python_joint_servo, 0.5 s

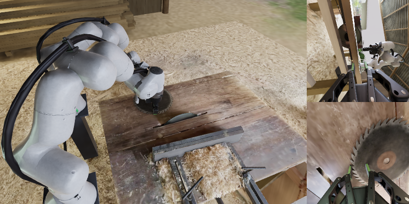R joints 48 34 -10 -115 20 151 -142, 488 85 13, 2 10 -99, 25 96 10, 51. L joints 27 68 8 -85 -66 71 70, 515 352 3, 2 -100 0, 0 0 100, 36. Camera 228 -650 899, 22 66 -72, 95 -32 0
right.servo_j([0.839, 0.593, -0.178, -2.000, 0.349, 2.639, -2.478])
right.gripper.move(0.051)
left.servo_j([0.475, 1.180, 0.146, -1.484, -1.158, 1.239, 1.214])
left.gripper.move(0.036)

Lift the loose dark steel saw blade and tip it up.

right.servo_j([0.864, 0.508, -0.209, -2.055, 0.313, 2.618, -2.462])
right.gripper.move(0.050)
left.servo_j([0.470, 1.167, 0.139, -1.507, -1.159, 1.250, 1.220])
left.gripper.move(0.028)
